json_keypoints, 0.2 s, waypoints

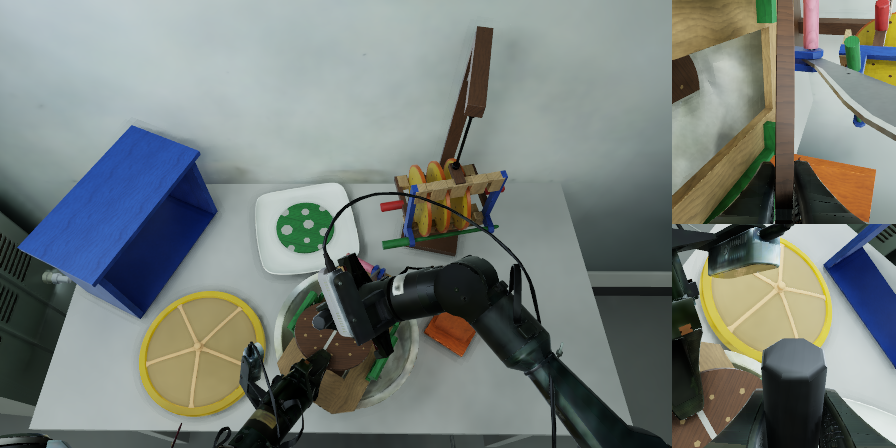R 218 13 320, 7 74 -67, 80 35 48, 20. L 192 30 174, 77 -52 -37, 30 -22 93, 6. Camera -2 -11 944, 51 2 -86, 0 -100 -2
{"right": {"points": [209.6, -76.3, 400.2, 202.1, 5.8, 310.8, 234.1, 19.9, 330.0]}, "left": {"points": [99.4, 92.0, 218.6, 195.4, 26.8, 185.8, 187.7, 32.4, 162.0]}}

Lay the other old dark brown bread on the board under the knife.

{"right": {"points": [210.1, -76.3, 400.9, 210.3, 9.0, 315.9, 226.4, 16.2, 325.5]}, "left": {"points": [97.6, 88.7, 218.7, 192.1, 23.3, 182.9, 185.9, 27.5, 164.4]}}
